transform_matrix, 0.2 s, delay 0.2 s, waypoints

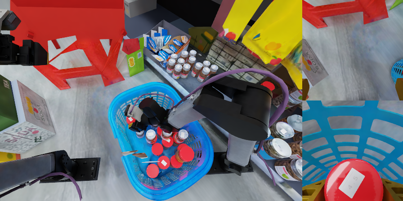R 209 80 101, 21 73 -65, 96 -29 -1, 50. L 277 351 435, 47 0 -88, -2 -100 -1, 93. Camera -13 8 694, 49 -4 -87, -4 -100 2
right matrix: 0.191 0.958 0.213 0.209 0.621 -0.285 0.730 0.080 0.761 -0.007 -0.649 0.101; gripper: 0.050
left matrix: 0.881 -0.017 0.473 0.277 -0.019 -1.000 0.000 0.351 0.473 -0.009 -0.881 0.435; gripper: 0.093

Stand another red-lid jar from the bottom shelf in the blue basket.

right matrix: 0.194 0.956 0.221 0.210 0.625 -0.294 0.723 0.078 0.756 -0.002 -0.654 0.100; gripper: 0.009
left matrix: 0.881 -0.016 0.473 0.277 -0.018 -1.000 0.000 0.351 0.473 -0.008 -0.881 0.435
